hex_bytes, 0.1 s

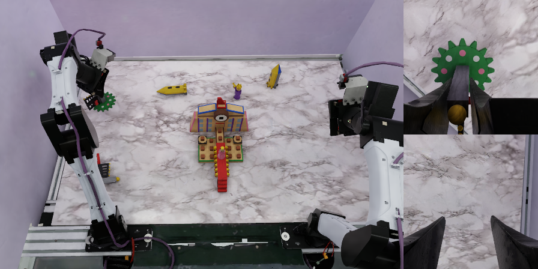R 418 723 454, 8 71 70, 98 -17 6, 56. L -359 813 638, 28 89 37, 81 -1 -58, 18. Camera 944, 0 87 50, 100 0 0

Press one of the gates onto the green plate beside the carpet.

7FF80480780080080059084088B7B97F37EB820FFF
